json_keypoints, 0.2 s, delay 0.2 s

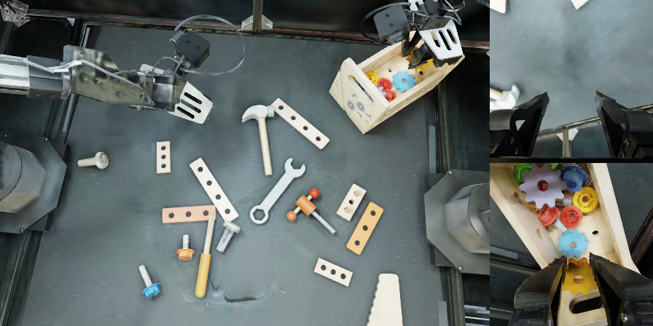R 309 -321 103, -7 2 -100, 96 27 -6, 23. L 197 123 68, 42 -15 -90, 43 90 5, 60. Camera -122 -21 711, 29 3 -96, 9 -100 0
{"right": {"points": [317.6, -323.5, 223.2, 288.9, -327.3, 104.8, 330.1, -315.5, 102.2]}, "left": {"points": [147.0, 141.4, 175.5, 214.5, 159.4, 70.0, 179.8, 87.3, 65.9]}}

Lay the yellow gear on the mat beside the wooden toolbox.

{"right": {"points": [320.0, -320.8, 233.1, 298.8, -322.2, 113.9, 329.8, -313.4, 112.6]}, "left": {"points": [147.0, 141.5, 175.5, 214.5, 159.4, 70.1, 179.8, 87.3, 66.0]}}
